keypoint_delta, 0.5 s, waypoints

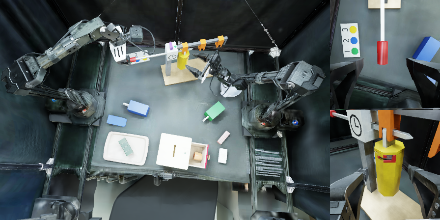R 130 870 499, -84 7 53, 53 -2 85, 64. L -165 774 467, 26 96 6, 21 1 -98, 64. Camera 1054, 0 96 27, 100 0 0

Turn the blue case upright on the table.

R508517455493484460475488480 L513512446500496482528496494
